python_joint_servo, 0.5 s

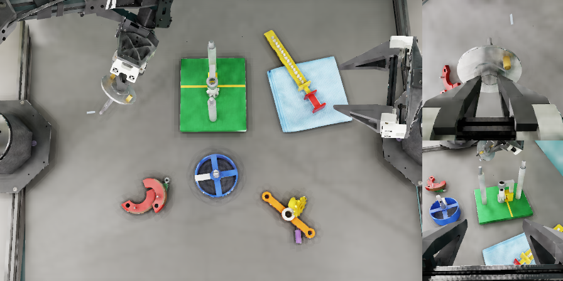R joints -12 -64 72 4 14 -5, 48 -220 227, 17 92 -36, 98 -19 -1, 62. L joints 30 25 6 -12 104 -135, 110 180 105, -54 49 -69, 77 -5 -63, 17. Camera -152 -14 805, 20 2 -98, -1 -100 -3
right.servo_j([-0.203, -1.118, 1.249, 0.078, 0.245, -0.087])
right.gripper.move(0.062)
left.servo_j([0.526, 0.430, 0.099, -0.212, 1.823, -2.358])
left.gripper.move(0.017)

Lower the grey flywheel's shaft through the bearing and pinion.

left.servo_j([0.371, 0.347, -0.247, -0.195, 1.644, -1.932])
left.gripper.move(0.000)
